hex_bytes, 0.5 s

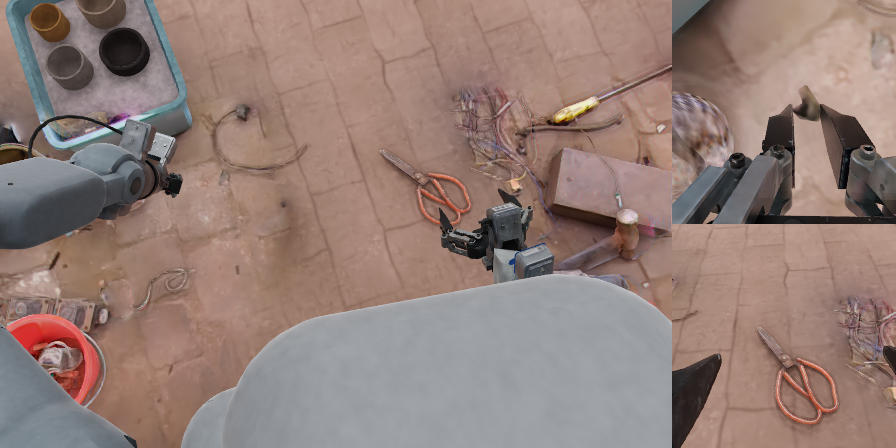R 215 957 249, -24 58 78, 95 -1 30, 101. L -307 1123 329, 8 96 26, 96 0 -29, 18. Camera 1189, 0 98 21, 100 0 0

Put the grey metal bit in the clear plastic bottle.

8008008008008008000008B564835C87F5BC5B0D9E
